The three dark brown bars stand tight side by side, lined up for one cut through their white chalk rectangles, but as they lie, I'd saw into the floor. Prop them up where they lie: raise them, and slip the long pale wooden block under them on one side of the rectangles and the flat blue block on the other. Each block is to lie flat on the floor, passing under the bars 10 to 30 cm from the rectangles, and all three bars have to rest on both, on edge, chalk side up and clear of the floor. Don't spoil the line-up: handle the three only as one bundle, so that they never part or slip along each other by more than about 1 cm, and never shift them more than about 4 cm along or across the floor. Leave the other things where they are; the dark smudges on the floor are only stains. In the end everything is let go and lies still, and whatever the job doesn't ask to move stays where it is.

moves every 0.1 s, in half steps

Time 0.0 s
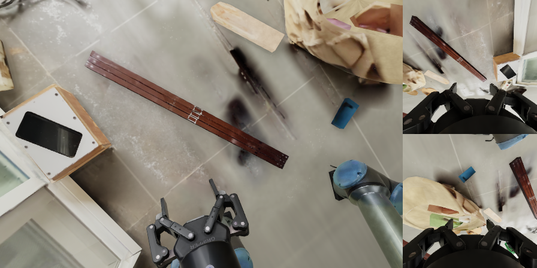C599 R688596274485587546405500469088 L511593218485586548405500470087

R507534496490510498500 L505528511496492498500
R514568495480520494500 L512556524490484496500
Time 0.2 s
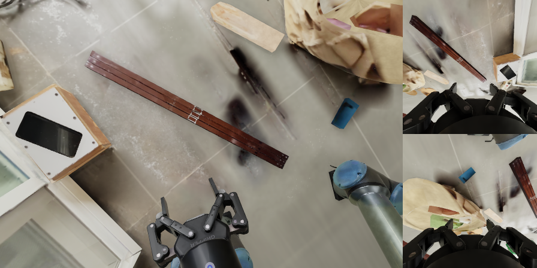C599 R689599274487589544404500472088 L511595219484587547405501467087

R523618489465536492500 L521600546483474494500
R529642487459544492500 L527622554479468492500
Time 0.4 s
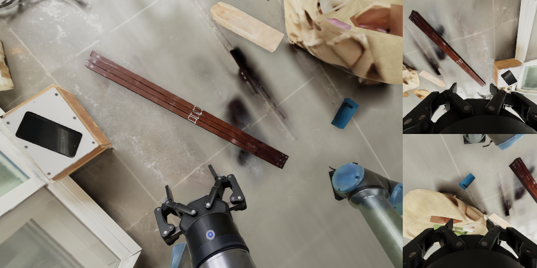C599 R691610273494594535401500483088 L513604223483590540409501460087

R532662484452550496500 L530640560476464489500
R532664484452550499500 L530640560478462488500
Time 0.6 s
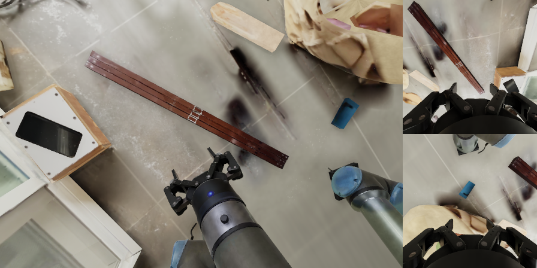C599 R694621272499597525400500495088 L515614227482592534412500452087

R530664485452550504500 L530640563479462487500
R529662484453550506500 L532642563481462485500
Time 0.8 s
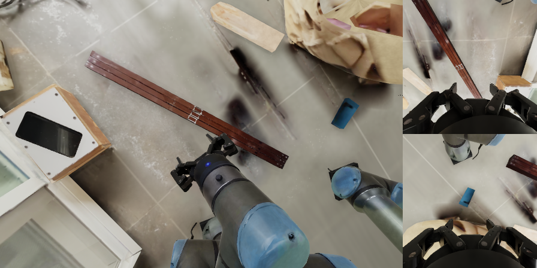C599 R696636270501600510401500511088 L518626232482595525419500442087

R529662484453550512500 L531642562481462483500
R532662484452550513500 L532642560481462483500
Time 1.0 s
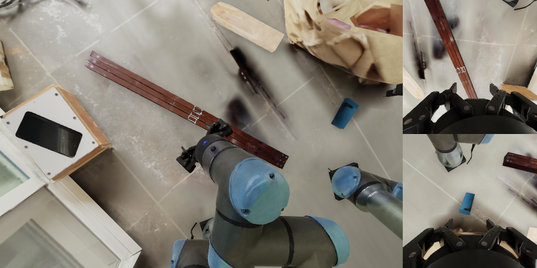C599 R699650269498600495404500526088 L521639238484597517426500432087

R533660485456548517500 L531640562482462481500
R529654487460548519500 L531640562484462480500
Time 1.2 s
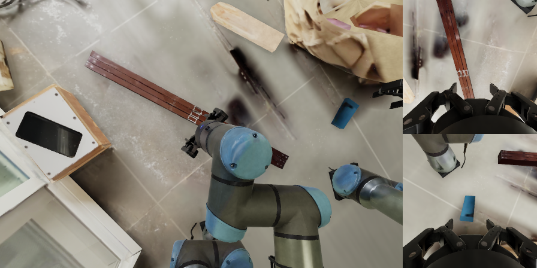C599 R702668267489597478410500544088 L524655245490599508437500422087

R519624491474532513500 L530636560486464480500
R509594495486518508500 L530632557486466480500
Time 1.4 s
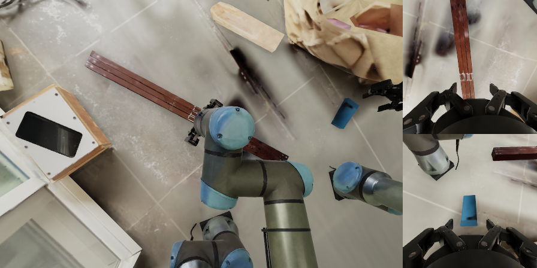C599 R704679266483595472415500553088 L527668250495600503447500415087

R503546497496504504500 L520606539490476487500
R501520499 L509582521496486493500
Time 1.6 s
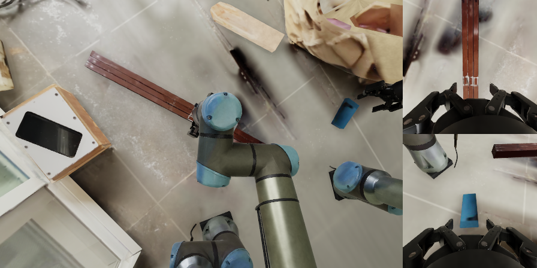C599 R704684266482594471416500554088 L529676253499600500452499412087

L503540506
L501520501
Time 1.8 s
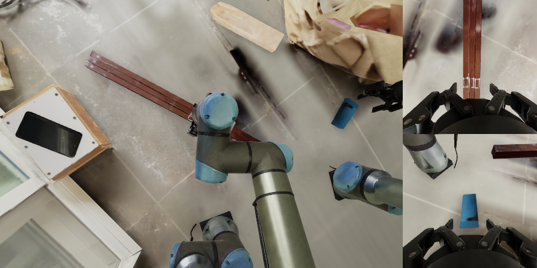C599 R704684266481594471416500554088 L529681254500600500454500411087

L500500500
hold
R503522503 L500526503
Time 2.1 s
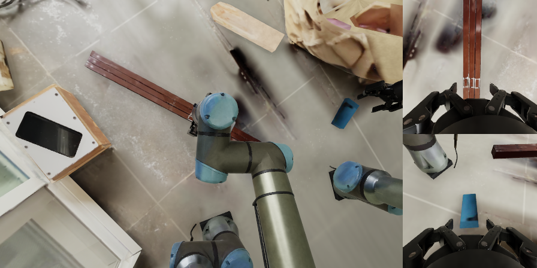C599 R704684266481594471416500554088 L529681254500600500454500411087

R503546503 L500552506
R503568500500502497500 L501580504
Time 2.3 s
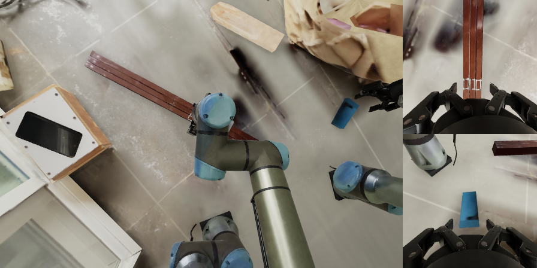C599 R704688267481594471416500554088 L529686255500600500454500411087

R501572499 L500584503
R500560497 L500572500
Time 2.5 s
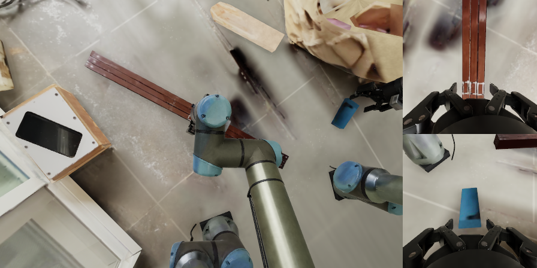C599 R705695267482594472417501555088 L529694255500600500454500411087

R497546497 L500552500
R497522497 L500526497
